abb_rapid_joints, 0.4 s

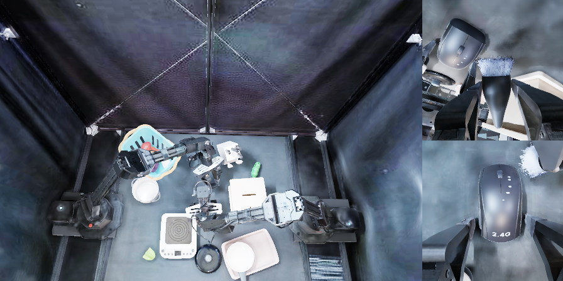R joints 7 34 -1 -41 62 111, 66 17 17, 57 8 -82, 13 -99 -1, 61. L joints 31 42 -21 -38 81 -96, 137 -30 58, -59 -18 -79, 62 -73 -29, 34. Camera -216 5 1240, 44 -2 -90, 2 -100 3
T_ROB_R: MoveAbsJ [6.5,34.3,-0.9,-40.6,61.7,111.1], vmax, fine, tool0;
T_ROB_R: g_MoveTo 61.3;
T_ROB_L: MoveAbsJ [31.4,42.4,-21.5,-37.5,80.6,-95.6], vmax, fine, tool0;
T_ROB_L: g_MoveTo 34.0;

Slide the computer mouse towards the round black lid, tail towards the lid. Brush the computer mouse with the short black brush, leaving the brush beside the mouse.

T_ROB_R: MoveAbsJ [7.4,32.6,-1.4,-39.6,64.1,110.0], vmax, fine, tool0;
T_ROB_R: g_MoveTo 62.2;
T_ROB_L: MoveAbsJ [27.6,31.4,-13.7,-19.8,79.1,-107.1], vmax, fine, tool0;
T_ROB_L: g_MoveTo 16.1;
